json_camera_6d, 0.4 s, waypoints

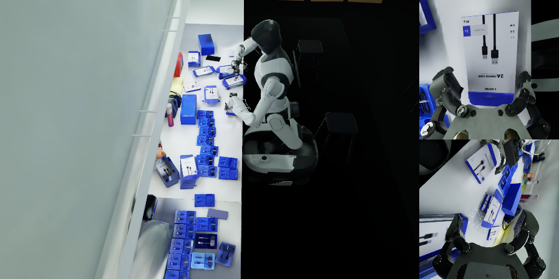R 214 -573 3194, -25 96 -9, -49 -20 -85, 120. L 202 -273 3140, 1 13 99, 98 19 -3, 119. Camera 2208, -1 -66 -75
{"right": {"position": [0.214, -0.573, 3.194], "rotation": [0.833, 0.169, -0.527, -0.494, -0.203, -0.846], "gripper": 0.120}, "left": {"position": [0.202, -0.273, 3.140], "rotation": [0.190, -0.973, 0.129, 0.982, 0.187, -0.031], "gripper": 0.119}}

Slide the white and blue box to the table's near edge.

{"right": {"position": [0.214, -0.573, 3.193], "rotation": [0.833, 0.169, -0.527, -0.494, -0.202, -0.846], "gripper": 0.120}, "left": {"position": [0.203, -0.269, 3.143], "rotation": [0.183, -0.974, 0.132, 0.983, 0.181, -0.028], "gripper": 0.115}}
